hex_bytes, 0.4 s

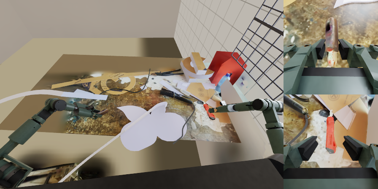R 533 745 501, -5 87 49, 100 0 9, 61. L -318 792 501, 47 82 33, 57 0 -82, 31. Base. Head -6 49. Camera 821, 0 75 66, 100 -1 0

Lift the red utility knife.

7A37E9A3880080080031C82381D7BE7F87FC80847B800800800800800
